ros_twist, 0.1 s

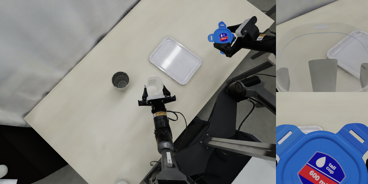R 227 -321 286, 75 4 -66, 5 -100 -1, 88. L 302 6 174, 73 -59 -35, -63 -78 0, 72. Camera 240 174 965, 13 -13 -98, -73 -69 -1

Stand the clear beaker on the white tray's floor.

right_twist: {linear: {x: 0.000, y: 0.000, z: 0.000}, angular: {x: 0.00, y: 0.00, z: 0.00}}
right_gripper: {position: 0.076}
left_twist: {linear: {x: 0.030, y: -0.275, z: -0.001}, angular: {x: 0.02, y: 0.02, z: 0.12}}
left_gripper: {position: 0.061}
